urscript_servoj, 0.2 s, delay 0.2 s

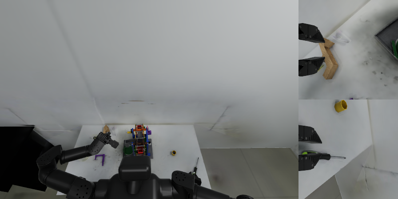R joints -59 -118 159 -137 -40 -48 -53, 134 -438 68, 72 -30 -62, -37 -93 2, 26. L joints -100 73 -118 -139 -40 44 -73, 446 296 130, 55 21 -81, -74 57 -35, 37. Camera -91 -56 1232, 67 -3 -74, -2 -100 2
servoj([-1.0324, -2.0573, 2.7814, -2.3930, -0.7009, -0.8449, -0.9317]) # right
rq_move(195) # right
servoj([-1.7483, 1.2817, -2.0597, -2.4216, -0.6985, 0.7631, -1.2750]) # left
rq_move(167) # left

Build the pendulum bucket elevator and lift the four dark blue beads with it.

servoj([-1.0723, -2.0481, 2.8403, -2.3895, -0.7473, -0.8724, -0.9555]) # right
rq_move(192) # right
servoj([-1.7213, 1.3036, -1.9984, -2.4052, -0.6113, 0.7721, -1.2512]) # left
